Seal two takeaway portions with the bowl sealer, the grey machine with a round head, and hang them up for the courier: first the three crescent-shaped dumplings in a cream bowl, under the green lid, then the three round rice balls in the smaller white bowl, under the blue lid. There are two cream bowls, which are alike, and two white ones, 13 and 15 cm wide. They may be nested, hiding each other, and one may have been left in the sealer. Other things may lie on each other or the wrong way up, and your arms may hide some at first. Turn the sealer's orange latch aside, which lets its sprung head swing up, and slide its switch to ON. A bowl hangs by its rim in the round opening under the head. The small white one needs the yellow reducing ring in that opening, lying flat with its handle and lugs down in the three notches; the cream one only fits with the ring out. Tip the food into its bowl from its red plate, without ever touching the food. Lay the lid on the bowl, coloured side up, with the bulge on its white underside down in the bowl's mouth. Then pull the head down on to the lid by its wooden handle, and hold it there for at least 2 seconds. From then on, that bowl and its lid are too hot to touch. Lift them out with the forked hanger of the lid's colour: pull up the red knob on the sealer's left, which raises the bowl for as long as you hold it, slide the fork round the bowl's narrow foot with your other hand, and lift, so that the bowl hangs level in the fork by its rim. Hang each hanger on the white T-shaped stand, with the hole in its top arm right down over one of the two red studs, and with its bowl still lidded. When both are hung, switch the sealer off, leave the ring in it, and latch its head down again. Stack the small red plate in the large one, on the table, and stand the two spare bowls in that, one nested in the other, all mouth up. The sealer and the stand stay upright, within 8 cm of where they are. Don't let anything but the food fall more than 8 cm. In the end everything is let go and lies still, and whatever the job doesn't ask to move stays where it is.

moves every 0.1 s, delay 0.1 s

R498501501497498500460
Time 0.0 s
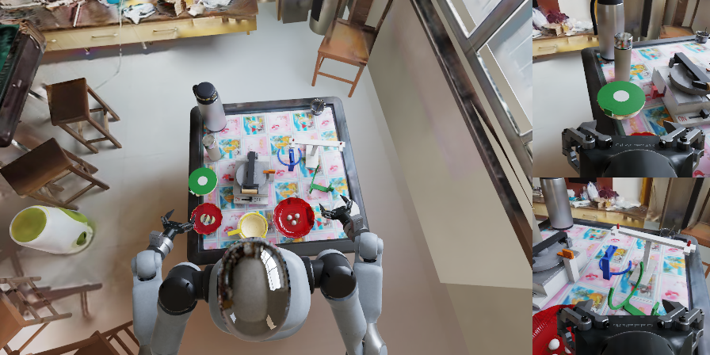C570 R569786335470557577593498537102e582747188 L407789320519558579598498478102e413739171

R495502502494496499460
R487501509489489498460e570483533
R479502513485484498461e623433559
R470508520482476495472
R462516521478471493484e611398641
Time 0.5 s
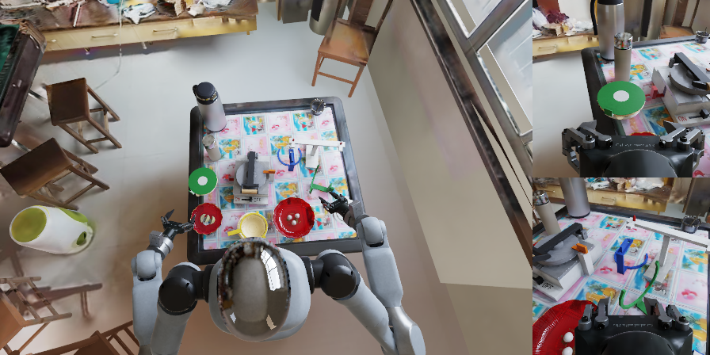C570 R562787339459568560586506551045e609734206 L407789320519558579598498478102e413739171

R457516528479467494500e570398668
R455515532480465495500e524383685
R456515537482465495500e476385687
R455516541483464495500e437409676
R450518543487464495500e415448653
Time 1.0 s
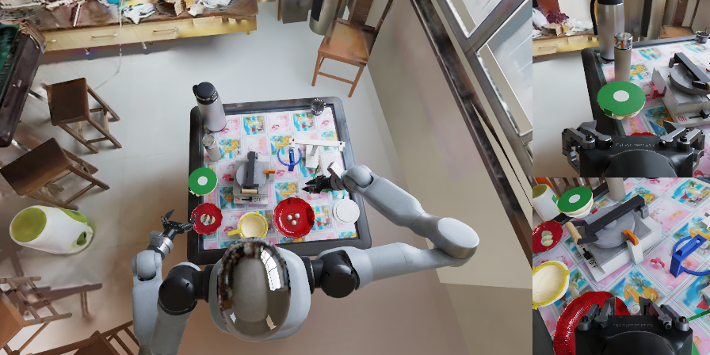C570 R540792349443582510550525583035e631690276 L407789320519558579598498478102e413739171

R447518545490466497500e407485623
R450516543501474495500
R457516543512480494500
R464509531517487495500
R474507522519494495500
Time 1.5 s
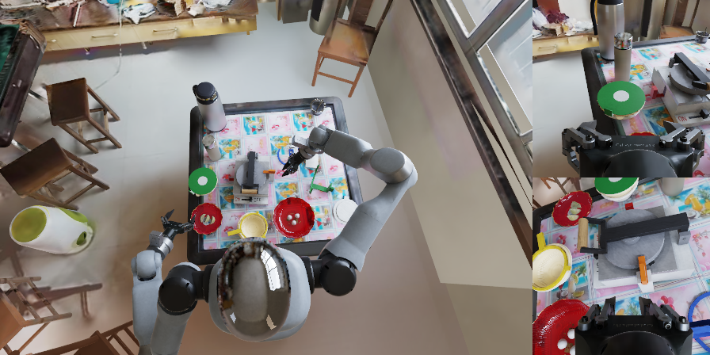C570 R516799368453587484508522597035e597679323 L407789320519558579598498478102e413739171

R481512510515497496500
R478516505512498498500
R482522501506499499500
R487524495
R491519498
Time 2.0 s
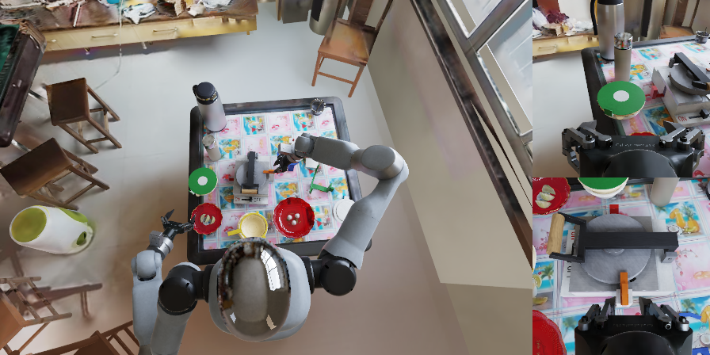C570 R506807374458591502505500600035e592680327 L407789320519558579598498478102e413739171

R494512500
R496505501
R498502501
Re502504500
hold
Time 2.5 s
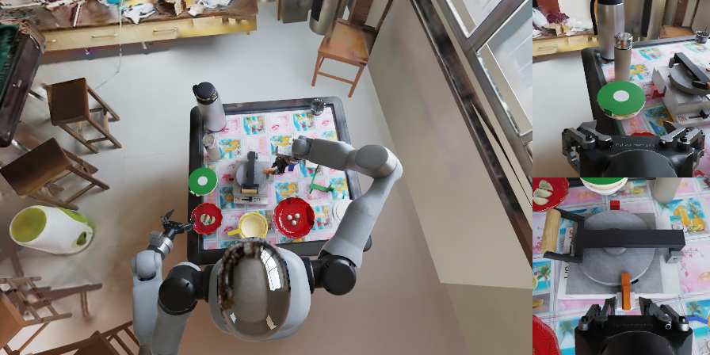C570 R504811374458591502505500600035e589683329 L407789320519558579598498478102e413739171

hold
hold
hold
R501500500500500500464
R500500500500500500464
